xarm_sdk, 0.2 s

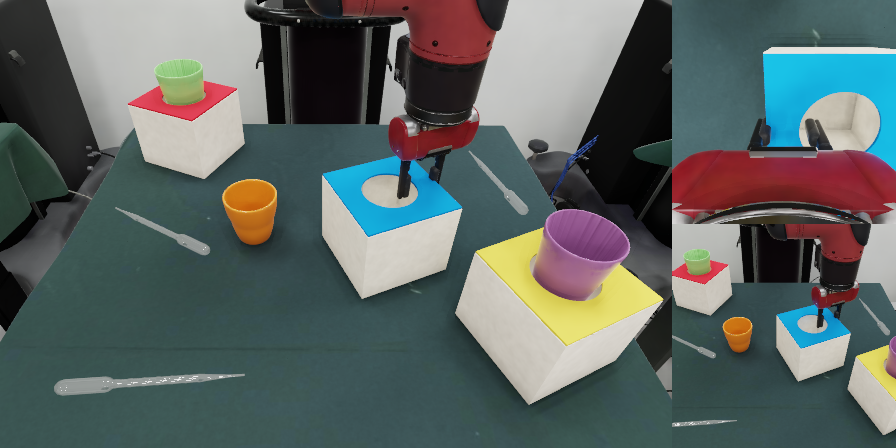R 600 106 109, 0 0 -100, 38 -93 0, 32. Camera 1070 -35 458, -75 5 -66, 4 100 2
arm.set_servo_cartesian([600.5, 106.3, 109.4, -179.8, 0.0, 22.3])
arm.set_gripper_position(655)

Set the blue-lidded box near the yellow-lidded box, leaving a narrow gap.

arm.set_servo_cartesian([599.2, 105.4, 106.7, -180.0, 0.0, 22.3])
arm.set_gripper_position(0)
